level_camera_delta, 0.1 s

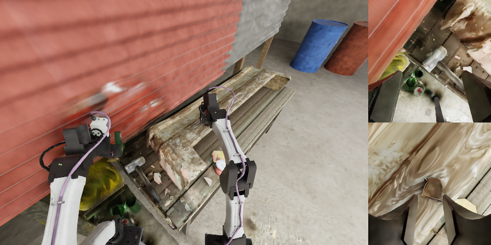R 138 602 614, 6 63 78, 100 -1 -6, 37. L -306 546 390, 8 53 84, 100 0 -10, 87. Camera 869, 1 71 70, 100 -1 0

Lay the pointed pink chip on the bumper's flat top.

R472460460501478500499 L500500500
